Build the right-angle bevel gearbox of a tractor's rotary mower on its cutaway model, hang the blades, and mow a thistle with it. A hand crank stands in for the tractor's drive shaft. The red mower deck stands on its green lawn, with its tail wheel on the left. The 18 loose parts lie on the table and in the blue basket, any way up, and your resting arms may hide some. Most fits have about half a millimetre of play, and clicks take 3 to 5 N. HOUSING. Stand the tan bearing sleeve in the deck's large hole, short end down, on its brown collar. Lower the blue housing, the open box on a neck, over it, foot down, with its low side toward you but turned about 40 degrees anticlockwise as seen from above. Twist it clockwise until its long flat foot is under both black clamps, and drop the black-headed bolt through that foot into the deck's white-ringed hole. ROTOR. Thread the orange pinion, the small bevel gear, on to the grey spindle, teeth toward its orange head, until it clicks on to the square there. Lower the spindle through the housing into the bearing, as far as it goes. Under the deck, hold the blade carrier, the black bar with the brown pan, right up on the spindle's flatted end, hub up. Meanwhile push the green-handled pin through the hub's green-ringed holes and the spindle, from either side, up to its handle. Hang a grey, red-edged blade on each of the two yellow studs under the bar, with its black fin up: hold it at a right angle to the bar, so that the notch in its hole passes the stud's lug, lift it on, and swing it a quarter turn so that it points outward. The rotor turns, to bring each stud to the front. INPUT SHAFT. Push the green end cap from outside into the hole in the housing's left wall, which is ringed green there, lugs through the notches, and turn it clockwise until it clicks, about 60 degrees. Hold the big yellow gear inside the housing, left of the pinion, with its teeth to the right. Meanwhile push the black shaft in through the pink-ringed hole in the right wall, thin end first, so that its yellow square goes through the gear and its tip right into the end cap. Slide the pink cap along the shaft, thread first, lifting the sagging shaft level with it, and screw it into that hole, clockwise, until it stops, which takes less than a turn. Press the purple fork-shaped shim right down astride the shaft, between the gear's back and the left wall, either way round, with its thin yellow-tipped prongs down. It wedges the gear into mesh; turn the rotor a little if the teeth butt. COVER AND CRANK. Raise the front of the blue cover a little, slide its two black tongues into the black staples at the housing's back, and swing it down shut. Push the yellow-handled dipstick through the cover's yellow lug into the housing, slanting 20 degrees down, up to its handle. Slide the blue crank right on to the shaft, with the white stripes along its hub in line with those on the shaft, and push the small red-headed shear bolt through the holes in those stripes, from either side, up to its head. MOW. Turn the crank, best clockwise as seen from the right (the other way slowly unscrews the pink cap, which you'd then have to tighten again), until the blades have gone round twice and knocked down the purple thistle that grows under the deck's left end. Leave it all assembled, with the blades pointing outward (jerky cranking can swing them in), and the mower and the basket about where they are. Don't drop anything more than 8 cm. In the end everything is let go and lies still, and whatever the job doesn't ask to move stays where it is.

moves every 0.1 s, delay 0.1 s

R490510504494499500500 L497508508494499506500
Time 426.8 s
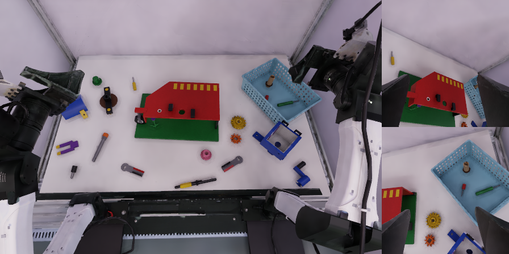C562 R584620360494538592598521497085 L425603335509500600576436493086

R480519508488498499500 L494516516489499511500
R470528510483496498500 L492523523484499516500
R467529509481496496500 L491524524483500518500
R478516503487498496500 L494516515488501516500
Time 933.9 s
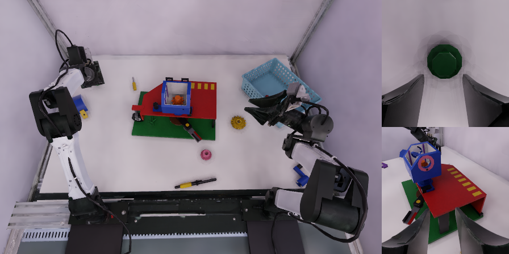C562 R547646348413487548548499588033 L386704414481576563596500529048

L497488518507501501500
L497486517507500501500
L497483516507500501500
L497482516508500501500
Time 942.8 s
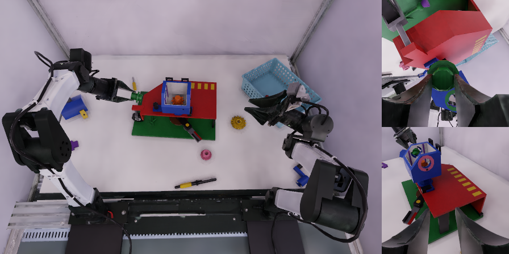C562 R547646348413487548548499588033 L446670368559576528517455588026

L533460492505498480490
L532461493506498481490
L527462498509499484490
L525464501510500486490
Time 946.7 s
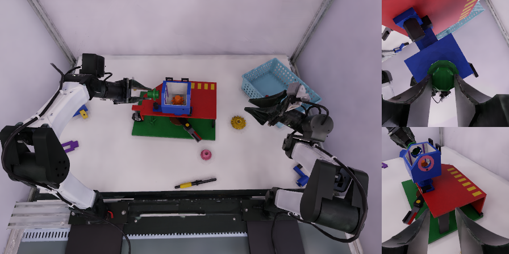C562 R547646348413487548548499588033 L462659364573561532503451587026

L511496498501502497490
L510496499501502497490
L507496500
L504497501
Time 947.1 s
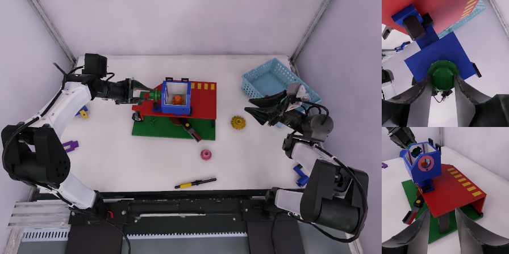C562 R547646348413487548548499588033 L464659363573561531505450587026

L503497501
L504497501
L503496501
L503497501
L503498500
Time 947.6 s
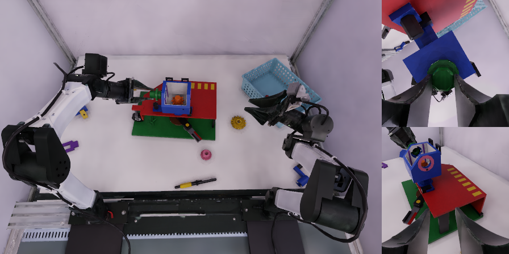C562 R547646348413487548548499588033 L465659364574559531504449586026

L502499499
hold
L500502499
L500502499
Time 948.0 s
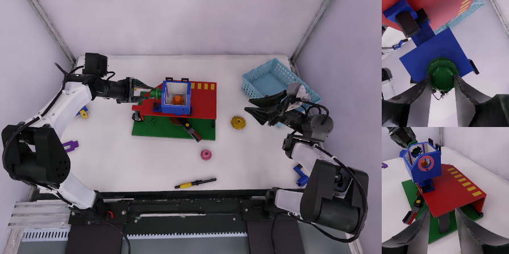C562 R547646348413487548548499588033 L465658364575558531504449586026

L500503499
L500503499
L500503499
L499502499
L499503499
L499503499
L499502499
L499502499
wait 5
L503500500
L506500500
L507500499
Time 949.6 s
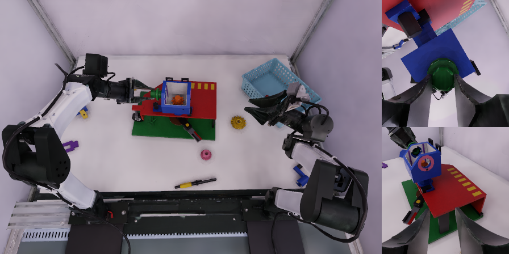C562 R547646348413487548548499588033 L466659364575558530504450586026

L506500500
L504500501
L503499500
L502499500
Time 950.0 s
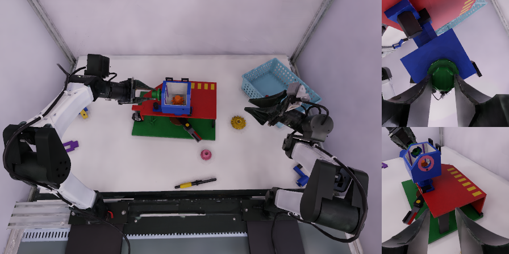C562 R547646348413487548548499588033 L466659364575558530504450587026

L502499500
L502499500
L502499500
L502499500
L502499500
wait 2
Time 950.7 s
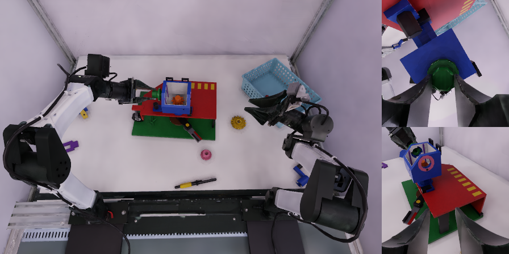C562 R547646348413487548548499588033 L467659364575558531503450587026

L503499499
L505499499501500502490
L507499499
L507499499
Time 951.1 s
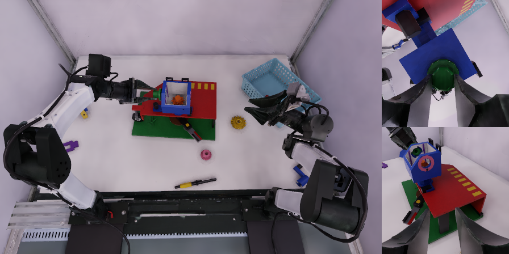C562 R547646348413487548548499588033 L469659364575559530504450586026

L502499500
L502499500
L504498498500500500490
L507497496500502499490
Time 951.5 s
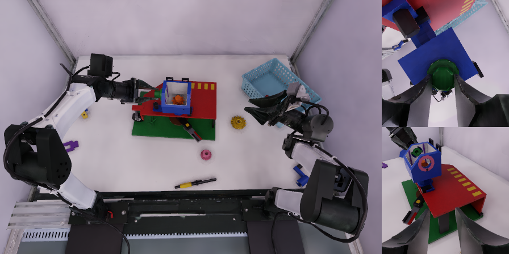C562 R547646348413487548548499588033 L469659364575559531504449586026

L509497494500503498490
L511495493499504497490
L513494491499504497490
L515493489499505496490
L517493488499506495490
L500500500500500500490
hold
L500500499
L499499499
hold
L499500499505500501490
L500500499510500502490
L499500500516500502490
L500499501519501502490
L500499501520501501490
L500499501521501501490
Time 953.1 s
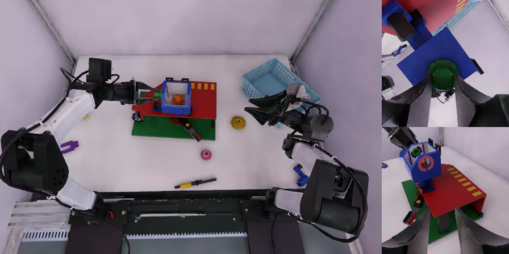C562 R547646348413487548548499588033 L469658364574554540504438578026

L500499502522501500490
L500498502523501501490
L500498502523502501490
L500498502523502501490
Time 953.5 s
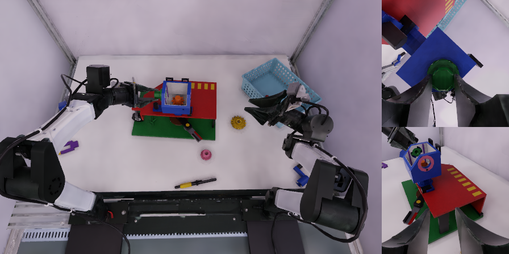C562 R547646348413487548548499588033 L469658364575545549502424565026

L500497501523502500490
L500497501523501500490
L500497501523501500490
L500496501523501500490
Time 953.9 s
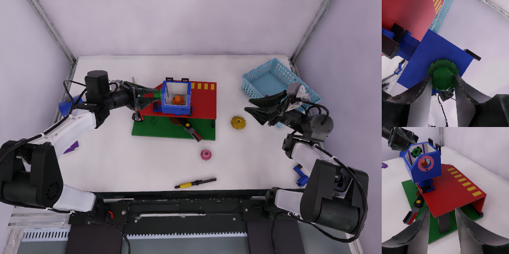C562 R547646348413487548548499588033 L469658364575534557501413550026

L501497501523501500490
L501497500523502500490
L501496500524502500490
L501495500524502500490
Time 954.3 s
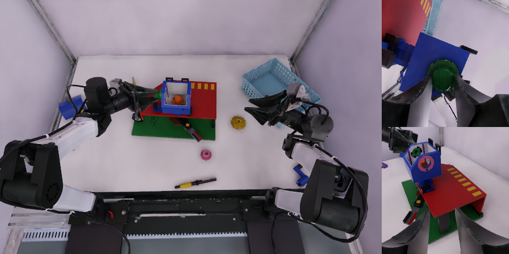C562 R547646348413487548548499588033 L468658364575522562499406534026

L501494500524502500490
L502494500525502499490
L501493500525502499490
L501493499526503499490
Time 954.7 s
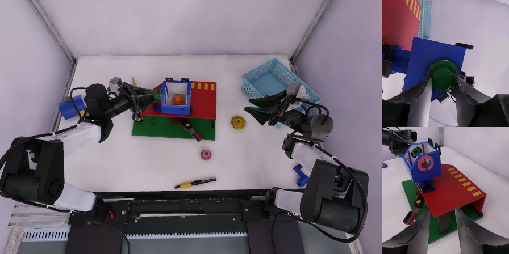C562 R547646348413487548548499588033 L468658364575509565498401516026

L501493499526503500490
L501493498526502500490
L501493498526502500490
L500493497526502500490
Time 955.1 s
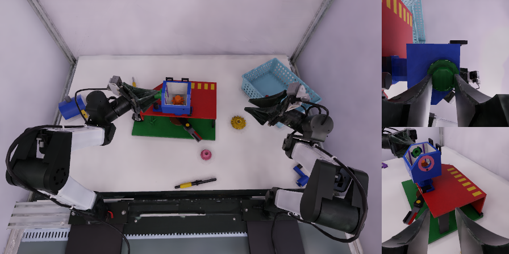C562 R547646348413487548548499588033 L469657365575496566497400497026

L500493498521502500490
L500500500500500500490
L500500500500500500490
hold
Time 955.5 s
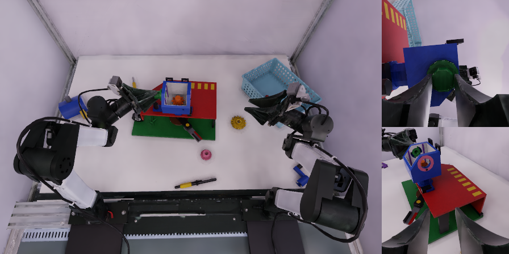C562 R547646348413487548548499588032 L469657365575491566495400492026

hold
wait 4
L500500500500500500514
L500500499500501500511
L500500500500500500510
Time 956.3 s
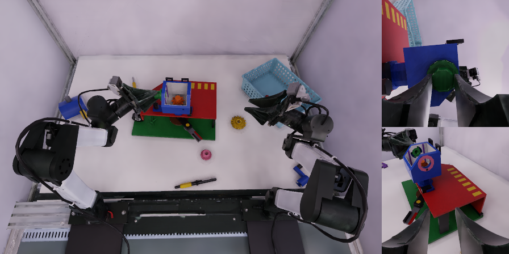C562 R547646348413487548548499588032 L469657364576491565495400492036

L498500501
L495500503
L496500503
L492500502
L490500501
L489500499
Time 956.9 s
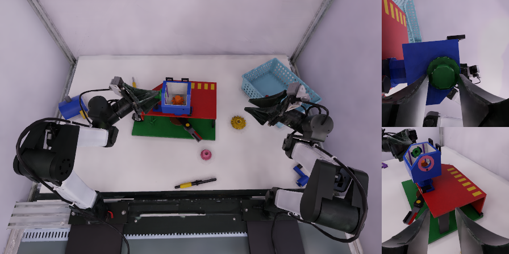C562 R547646348413487548548499588032 L470658363576491564495400493037

L487498499
L487496498
L486496497
L488496498
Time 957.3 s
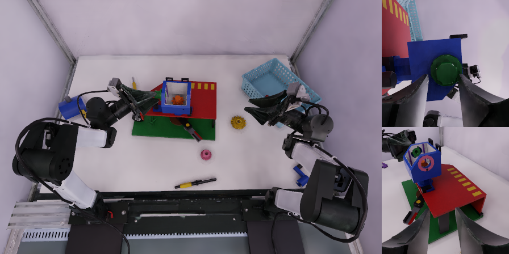C562 R547646348413487548548499588032 L467659363576492564495400493037

L491496499
L494495499
L496494499
L496494499
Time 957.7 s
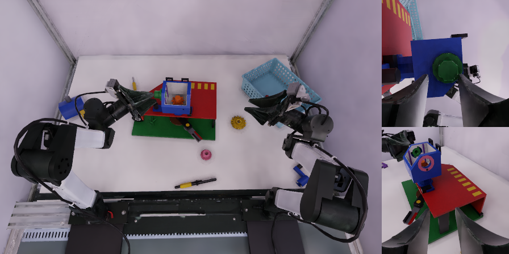C562 R547646348413487548548499588032 L466659363576492565495400494037

L496493500
L497493500
L498494500
L499495500
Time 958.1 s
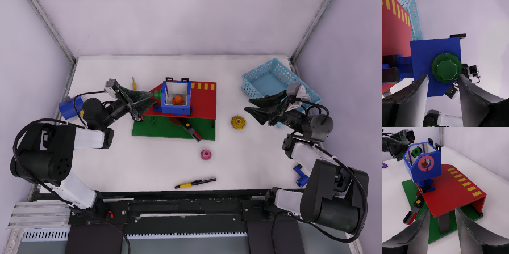C562 R547646348413487548548499588032 L465658363576491565495400493037

L499497500
hold
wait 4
L499500503501500501484
L498500506500500501484
